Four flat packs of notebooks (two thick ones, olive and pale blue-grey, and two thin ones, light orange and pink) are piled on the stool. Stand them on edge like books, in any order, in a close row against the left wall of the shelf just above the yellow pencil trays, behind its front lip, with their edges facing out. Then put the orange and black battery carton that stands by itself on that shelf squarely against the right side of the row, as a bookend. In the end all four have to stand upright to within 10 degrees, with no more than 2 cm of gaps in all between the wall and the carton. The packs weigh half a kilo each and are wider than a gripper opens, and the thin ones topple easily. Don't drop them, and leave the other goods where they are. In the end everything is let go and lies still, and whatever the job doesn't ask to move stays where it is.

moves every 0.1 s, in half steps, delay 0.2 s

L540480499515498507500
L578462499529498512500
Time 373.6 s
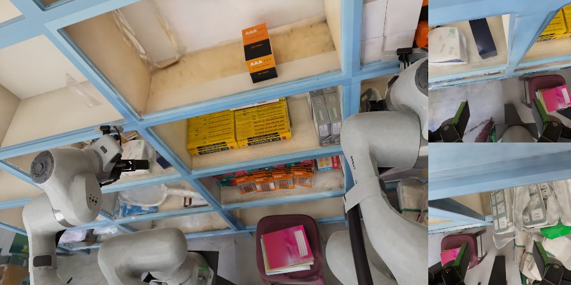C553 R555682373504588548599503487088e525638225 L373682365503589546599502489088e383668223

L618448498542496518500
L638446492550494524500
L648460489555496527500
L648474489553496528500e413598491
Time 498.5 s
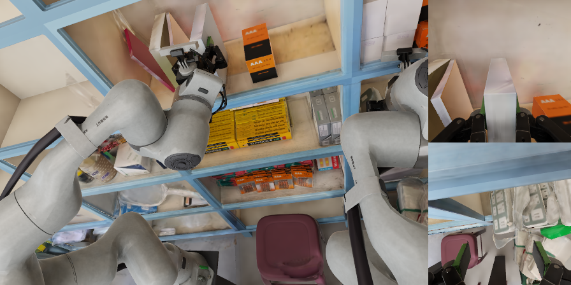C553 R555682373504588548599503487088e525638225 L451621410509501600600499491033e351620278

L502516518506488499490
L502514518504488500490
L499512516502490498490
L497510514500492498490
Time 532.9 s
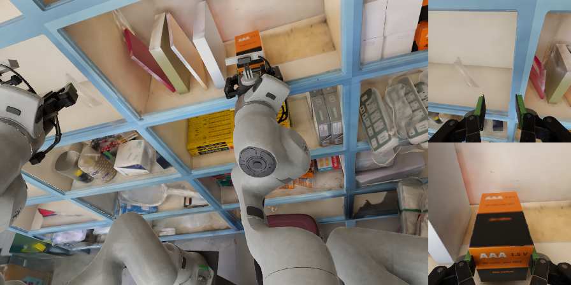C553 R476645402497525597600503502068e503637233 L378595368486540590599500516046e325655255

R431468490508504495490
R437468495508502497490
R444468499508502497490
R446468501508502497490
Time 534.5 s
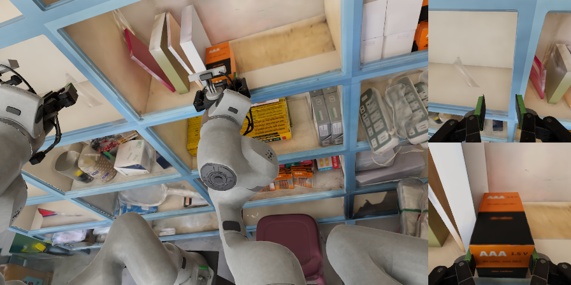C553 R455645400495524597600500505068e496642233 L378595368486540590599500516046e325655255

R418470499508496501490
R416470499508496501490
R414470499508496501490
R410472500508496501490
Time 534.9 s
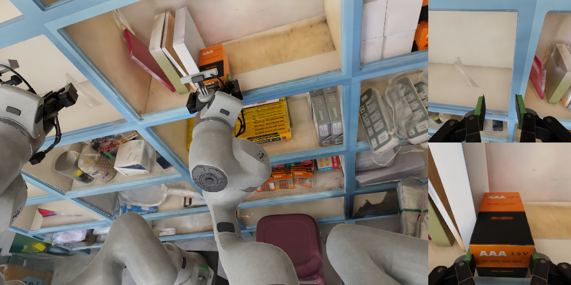C553 R450645399495524597600500506068e495643234 L378595368486540590599500516046e325655255

R407472498506496501490
R407472498506496501490
R407474498506496501490
R405474496508494501490
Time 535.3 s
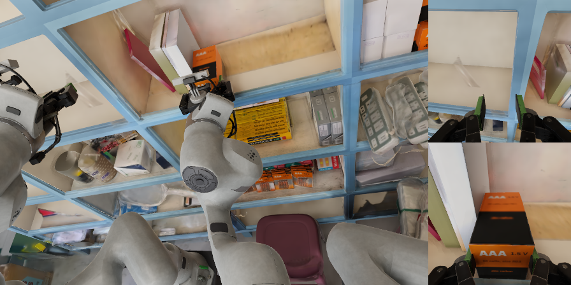C553 R445645400495524597600500506068e492644235 L378595368486540590599500516046e325655255

R401474497508494501490
R397476495508492501490
R395476493508492501490
R391476491508492501490
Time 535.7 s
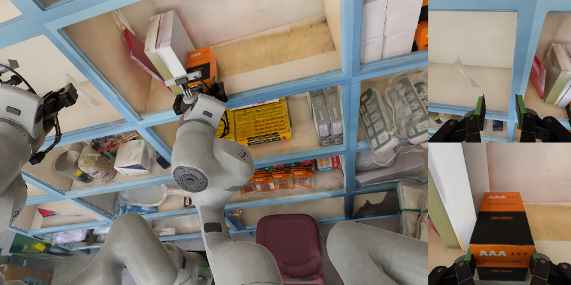C553 R440645401495524597600500505068e489644236 L378595368486540590599500516046e325655255

R389478492508492501490
R387478490508492501490
R387478490508490501490
R385480490508490501490
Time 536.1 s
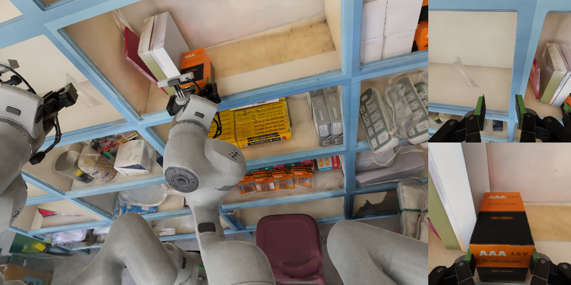C553 R435645401495524597600499505068e487645237 L378595368486540590599500516046e325655255

R385480490508490503490
R385480490506490503490
R385482490506490503490
R385482490506490501490
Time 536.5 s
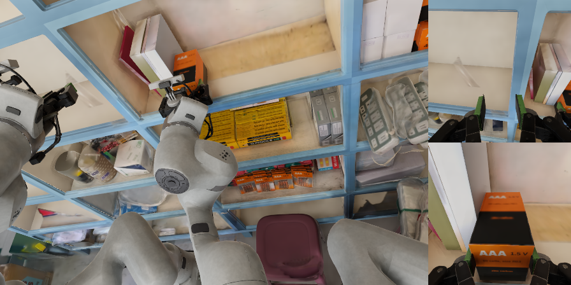C553 R430645401494524597600499506068e485646239 L378595368486540590599500516046e325655255

R383482490508490501490
R383484490508490503490
R385484490508490503490
R391484489508490503490
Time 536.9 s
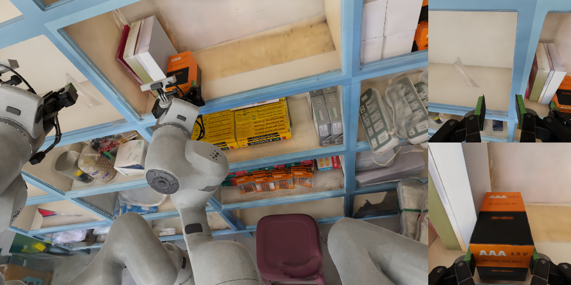C553 R425645401494524597600499506069e483647240 L378595368486540590599500516046e325655255

R401484489508490503490
R405484488508490503490
R405484488508490503490
R405486488508490501490
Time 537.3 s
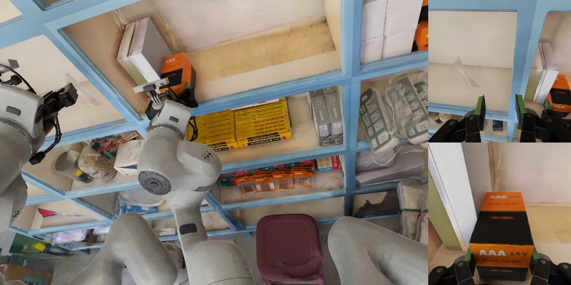C553 R421645402494524597600499506069e481647241 L378595368486540590599500516046e325655255

R401486489508488501490
R403486488508488501490
R405484488508488501490
R405484488508488499490
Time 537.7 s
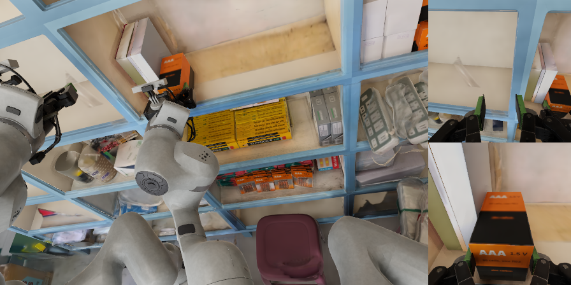C553 R420645402495524597600500506069e481648242 L378595368486540590599500516046e325655255

R405484488508488499490
R407484488508486499490
R407484488508486499490
R407484488508486499490
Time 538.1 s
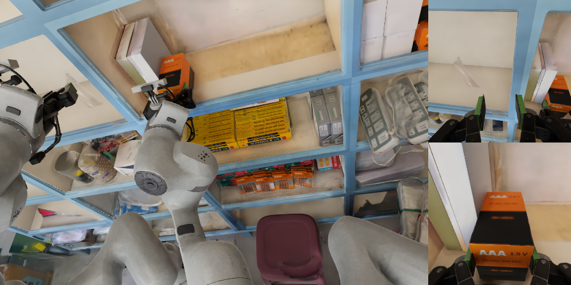C553 R420645402495524597600501505069e481648242 L378595368486540590599500516046e325655255

R407484488508486499490
R429488492508492499490
R451492494506498499490
R472496498504504500490
R494500501502510500490
R494502501502510500519
R494500501504510500519
R494500503504508500519
R492500501504508500515
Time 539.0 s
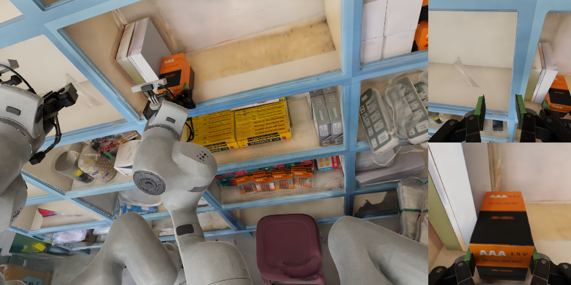C553 R420645401496525597600501504070e480648242 L378595368486540590599500516046e325655255

R490498501506506499500
R488496501506506499500
R488496503506506499500
R488494505506504497500
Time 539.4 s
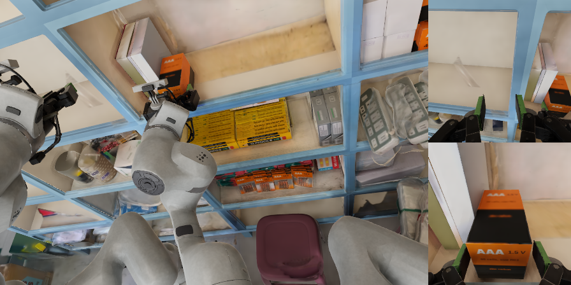C553 R420646401497526597600502502088e480649241 L378595368486540590599500516046e325655255

R492494505506502497500
R496496502
hold
hold
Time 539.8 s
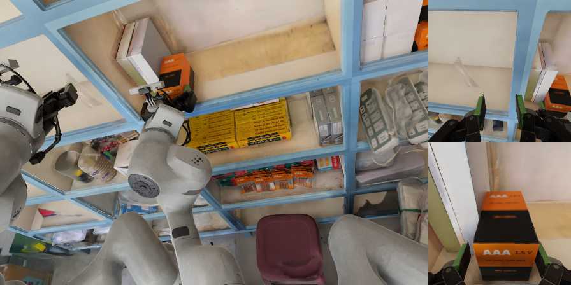C553 R419645402500522597600500500088e476654241 L378595368486540590599500516046e325655255

R500494476
R500488456
R502484436
R507482419
